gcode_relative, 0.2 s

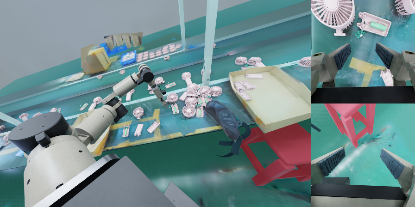R 504 -443 -144, 52 -3 -85, -4 -100 1, 76. L 614 445 65, 11 -14 -98, -52 -85 6, 55. Base. Head 41 52. Camera 247 33 642, 41 58 -70, 61 -75 -26

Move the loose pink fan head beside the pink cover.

T2 G91 G1 X33.8 Y15.8 Z9.0 A0.2 B-3.3 C-1.9 S53.7
